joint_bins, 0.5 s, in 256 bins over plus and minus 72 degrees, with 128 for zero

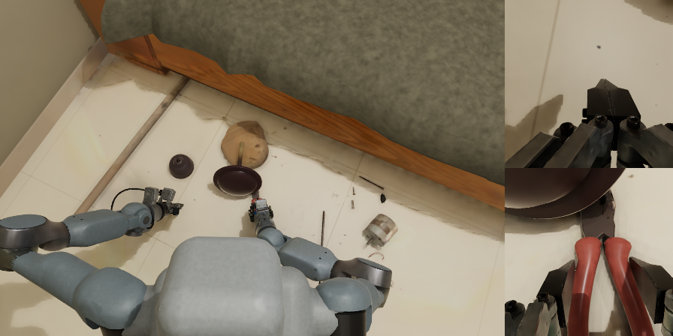R joints -49 62 -44 82 59 -6 42, 392 -57 16, 63 13 -77, 21 -98 0, 47. L joints 9 -27 83 -94 -97 4 -10, 369 244 81, 35 -32 -88, -23 -94 25, 0. Camera 33 -37 1484, 33 0 -94, 2 -100 0

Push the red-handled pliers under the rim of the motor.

126 130 130 127 126 126 128 64 128 128 128 128 128 128 128 0
